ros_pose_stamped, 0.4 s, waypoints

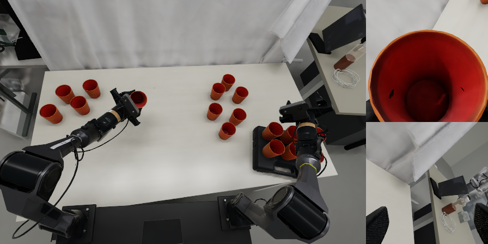R 348 -534 304, 91 -37 -16, -10 -60 79, 87. L 436 87 173, 78 -52 -35, -61 -52 -59, 59. Camera -1 2 865, 43 -13 -90, -7 -99 11
right_pose: {position: {x: 0.3484, y: -0.5339, z: 0.3041}, orientation: {x: 0.735, y: 0.204, z: 0.511, w: 0.396}}
right_gripper: {position: 0.0872}
left_pose: {position: {x: 0.4355, y: 0.0873, z: 0.1728}, orientation: {x: -0.659, y: 0.488, z: -0.571, w: 0.027}}
left_gripper: {position: 0.0586}

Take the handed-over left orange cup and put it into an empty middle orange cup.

right_pose: {position: {x: 0.3493, y: -0.4099, z: 0.3018}, orientation: {x: 0.612, y: 0.444, z: 0.543, w: 0.365}}
right_gripper: {position: 0.0877}
left_pose: {position: {x: 0.4336, y: -0.0410, z: 0.2005}, orientation: {x: -0.484, y: 0.619, z: -0.618, w: 0.040}}
left_gripper: {position: 0.0179}
